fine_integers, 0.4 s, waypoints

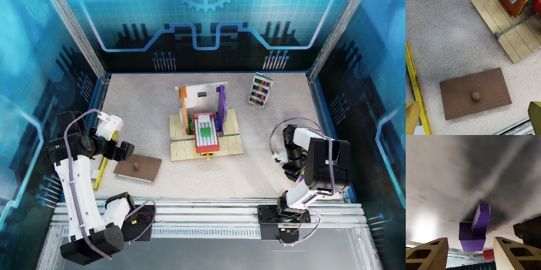R 153 -392 26, -35 -35 -87, 70 -72 1, 35. L 200 305 251, 51 -25 -82, -42 -91 1, 92. Camera -152 -7 942, 48 2 -88, 0 -100 -2
15308,-39209,2570,26490,10730,-6956,3525,20018,30453,25109,28073,-6221,8720,9174

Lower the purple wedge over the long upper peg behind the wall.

15170,-39491,1414,26459,10762,-6901,3630,20070,30502,25101,28130,-6082,8754,9276
